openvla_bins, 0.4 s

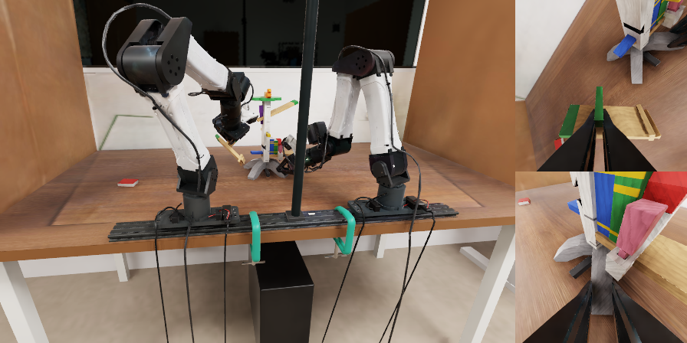R 88 -12 1008, -73 29 62, 55 -28 78, 26. L -88 -102 901, -8 47 88, 75 61 -25, 8. Camera 378, 0 -93 -36

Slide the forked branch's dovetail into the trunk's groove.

128 128 128 128 128 128 37 152 125 127 175 110 105 0
